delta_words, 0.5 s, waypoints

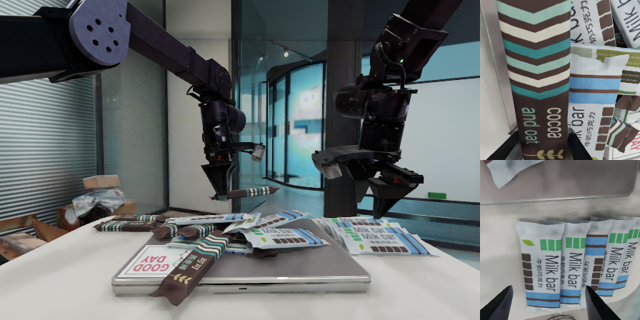R 227 97 382, 0 97 23, 2 -23 97, 57. L -34 95 446, 14 97 -18, -7 -18 -98, 34. Camera 181, 0 5 100, 100 0 0

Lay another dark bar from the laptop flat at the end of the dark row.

R left 180 up 42 away 14 tipnear 14 cw 3 tipleft 5 close 1 L left 184 up 9 near 12 tipaway 7 ccw 2 tipleft 6 close 34
